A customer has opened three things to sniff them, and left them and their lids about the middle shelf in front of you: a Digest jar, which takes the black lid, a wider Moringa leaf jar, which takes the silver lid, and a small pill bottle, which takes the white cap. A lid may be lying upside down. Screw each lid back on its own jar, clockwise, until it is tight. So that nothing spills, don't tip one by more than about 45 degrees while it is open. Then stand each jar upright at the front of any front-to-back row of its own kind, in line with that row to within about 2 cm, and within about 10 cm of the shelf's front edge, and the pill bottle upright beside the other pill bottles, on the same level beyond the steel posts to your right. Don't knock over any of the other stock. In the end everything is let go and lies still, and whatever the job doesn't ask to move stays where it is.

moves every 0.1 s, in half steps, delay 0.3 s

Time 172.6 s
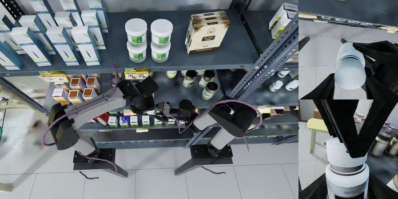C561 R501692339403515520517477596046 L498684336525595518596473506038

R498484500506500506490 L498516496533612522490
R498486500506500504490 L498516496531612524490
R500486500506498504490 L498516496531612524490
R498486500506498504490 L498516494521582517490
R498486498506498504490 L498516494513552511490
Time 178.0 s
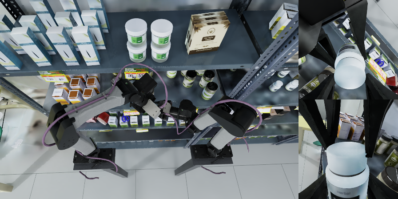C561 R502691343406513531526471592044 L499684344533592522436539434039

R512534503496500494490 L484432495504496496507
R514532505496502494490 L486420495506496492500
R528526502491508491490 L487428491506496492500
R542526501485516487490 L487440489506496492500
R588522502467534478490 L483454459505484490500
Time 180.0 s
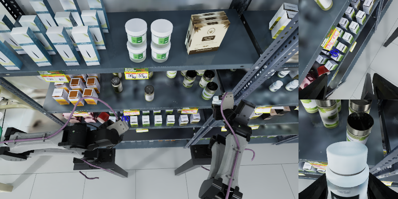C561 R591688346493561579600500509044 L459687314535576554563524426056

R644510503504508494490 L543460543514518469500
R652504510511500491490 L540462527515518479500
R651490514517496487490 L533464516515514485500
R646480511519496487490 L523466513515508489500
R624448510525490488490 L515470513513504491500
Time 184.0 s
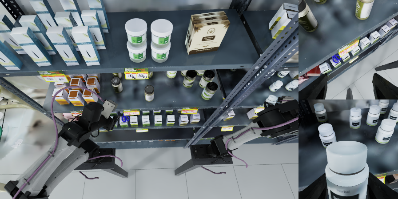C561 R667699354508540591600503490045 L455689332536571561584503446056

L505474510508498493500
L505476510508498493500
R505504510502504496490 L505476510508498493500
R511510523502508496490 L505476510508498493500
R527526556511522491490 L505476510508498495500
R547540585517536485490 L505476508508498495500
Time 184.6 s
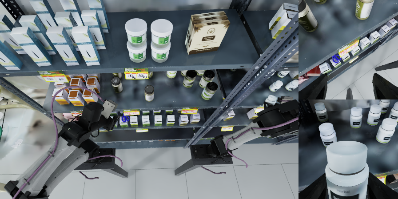C561 R666699354507540591600503491045 L455689332536571561584503446056

R564548604531546484490 L505476510508498493500
R585534612545554481490 L505476510508498493500
R599500607548552477490 L505476510508498495500
R604476605548546475490 L505476510508498495500
R594480594535538484490 L503474510508498493500
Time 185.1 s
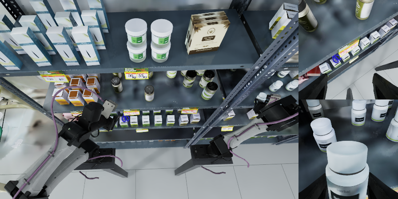C561 R665713367514537592598505483045 L455689332536571561584503446056

R581488575523530491490 L505474510508498493500
R569498552512526495490 L505476510508498495500
R558506540508522497490 L505474510508498493500
R543510523506518498490 L505474510508498493500
R533512512504516500490 L505474510508498493500
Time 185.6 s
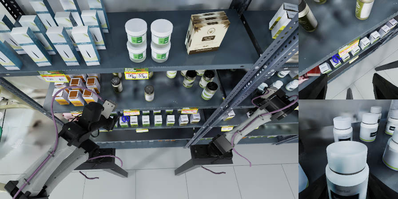C561 R676716387528517594596501471045 L455689332536571561584503446056

R526512504502514500490 L505474510508498493500
R522512499502514502490 L505474510508498493500
R522512499500514502490 L505476510508498495500
R520512499500514502490 L505476510508498495500
R520512499500514502490 L505474510508498493500
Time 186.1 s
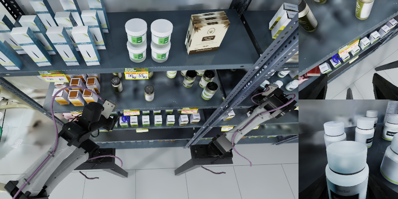C561 R679716392531514594595500469045 L455689332536571561584503446057

R520512499500514502490 L505474510508498493500
R520512499500514502490 L505474510508498493500
R520512499500514502490 L505476510508498495500
R520512497500514502490 L505476510508498493500
R520512497500514502490 L505476510508498493500
R520512497500512502490 L505476510508498495500
R520512497500512502490 L505474510508498493500
R520512497500512502490 L505474510508498493500
R520512497500512502490 L505476510508498495500
R520512497500512502490 L505474510508498493500
R518512497500512502490 L505474510508498493500
R512512497500510502490 L505476510508498493500
R508510497500508502490 L505476510508498495500
R506512496498506502490 L505474510508498493500
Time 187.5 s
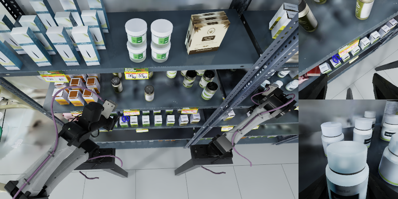C561 R681716392533513593594500467045 L455689332536571561584503446057

R504512496498504504490 L505474510508498493500
R504512496 L505474510508498493500
R504512496 L505474510508498493500
R504510496 L505476510508498495500
R504510496 L505476508508498493500
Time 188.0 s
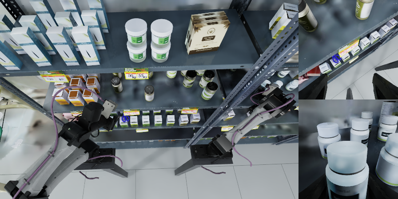C561 R681716392535512593593500464045 L455689332536571561584503446057

R504512496 L505476510508498493500
R504506496 L503476510508498495500
R504502496498504502490 L505476510508498495500
R504502496498504502519 L505476510508498493500
R504502496498504502519 L505474510508498493500
R502500496500504502514 L505476510508498495500
R500496498 L505476510508498495500
R498494500 L505474510508498493500
R498494500 L503474510508498493500
R498494500 L503476510508498493500
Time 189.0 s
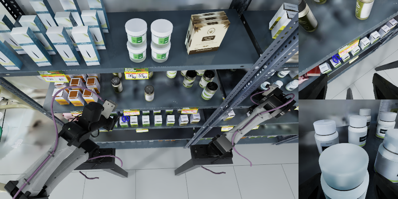C561 R682717392537514592593501463062 L455689332536571561584503446057

R496494500 L505476510508498495500
R496494500 L505476510508498495500
R496494500 L505474510508498495500
R496494500 L503476510508498495500
R496494500 L503476510508498493500
R496494500 L503476510508498495500
R496494500 L505476510508498495500
R498492502 L505476510508498495500
R498492502 L503476510508498495500
R500492502 L503474510508498495500
R500492502 L503476510508498495500
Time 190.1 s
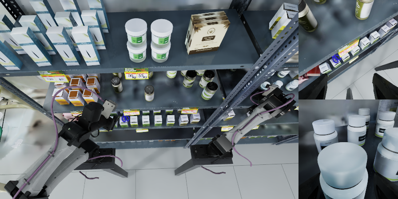C561 R682718391538514592592501462062 L455689332537571561584503446057

R500492502 L505476510508498495500
R500494502 L505474510508498495500
R500492502 L503476510508498495500
R500492502 L503476510508498495500
R500494502 L503476510508498495500
R500494502 L505476510508498495500
R500494502 L505476510508498495500
R500494502 L503476510508498495500
R500494500 L503476510508498495500
R500494500 L503476510508498495500
R500494500 L503476508508498495500
R500496500 L503476508508498495500
L503478508508498495500
R496494496 L503476510508498495500
R495492490 L503478510508498495500
R488486471 L503478510508498495500
R483478455 L503478508508498495500
R472466434498498502500 L503478508506498494500
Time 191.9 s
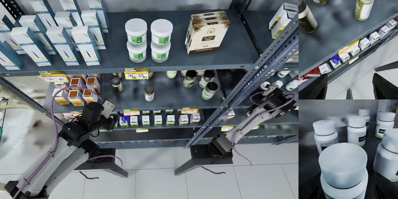C561 R682717391538513592592501462062 L455689332537570561584503446057

R473454420 L503480508506498494500
R473436414494498500500 L503480508506498494500
R473420418490496497500 L504480506506498494500
R476424440488494497500 L504480506506498494500
R481442459486492499500 L503478508506498494500
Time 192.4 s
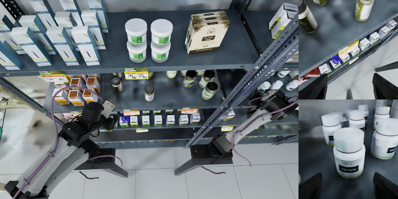C561 R676716380538517591592504461062 L455689332537570561584503446057

R485480479488492503500 L503478508506498494500
R485508487488494507500 L503480508506498494500
R489516491492496507500 L504480506506498494500
R492508494494496504500 L504480506506498494500
R496498496 L503480508506498494500
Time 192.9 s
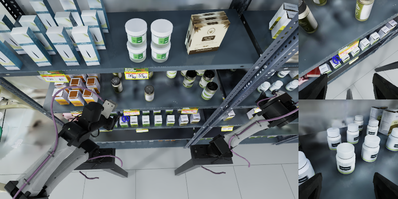C561 R673703370538520590592500461062 L455689332537570561584503446057

R498494496 L503480508506498494500
R498492496 L503480508508498495500
R498492496 L503478508506498494500
R498492496 L503480508506498494500
R498492496 L503480508506498496500
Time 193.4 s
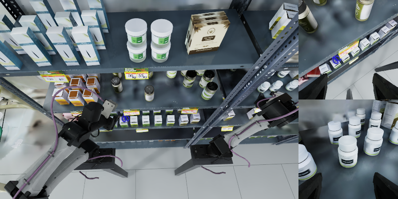C561 R672706370537523590592502462062 L455689332537570561584503446057

R498490496 L504480506506498494500
R498490496 L503480508506498494500
R498490496 L501480508506498496500
R498492496 L503480508506498496500
R498492496 L504480506506498494500
R500490496 L501480508506498494500
R500490498 L501480508506498494500
R500488498 L504480506506498496500
R500488498 L504480506506498494500
R500488498 L503480508506498494500
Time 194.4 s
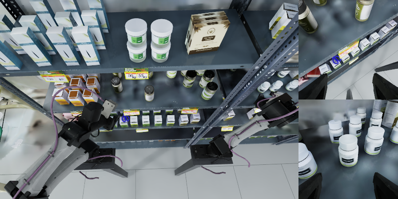C561 R672706370536524590593502462062 L455689332537570561584503446057

R500488498 L503480508506498494500
R500488498 L503480508506498496500
R500488498 L504480506506498496500
R500494498 L501480508506498494500
L503480508506498494500
L503480508506498494500
L504480506506498494500
L503480508506498494500
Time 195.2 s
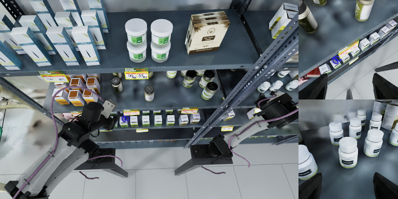C561 R672705370536523590593501463062 L455689332537570561584503446057

L503480508506498494500
L503480508506498496500
L504480506506498494500
L503480508506498494500
L501480508506498496500
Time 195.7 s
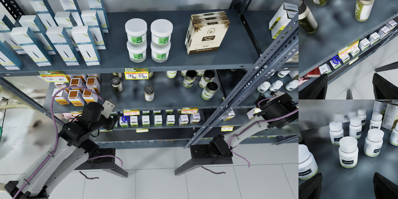C561 R672705370536524590593501463062 L455689332537570561584503446057

L503480508506498496500
L504480506506498494500
L501480508506498494500
L501480508506498494500
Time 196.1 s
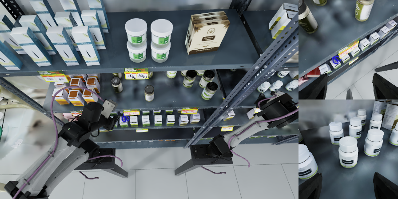C561 R672705370536524590593501463062 L455689332537570561584503446057

done
